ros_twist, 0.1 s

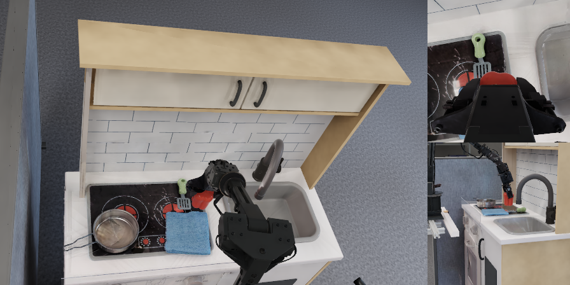R 330 -53 89, 32 -4 -95, -13 -99 -1, 43. Camera -208 241 896, 62 -31 -72, -18 -95 25

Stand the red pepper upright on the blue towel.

twist: {linear: {x: -0.117, y: 0.065, z: -0.025}, angular: {x: 0.00, y: 0.00, z: 0.00}}
gripper: {position: 0.037}
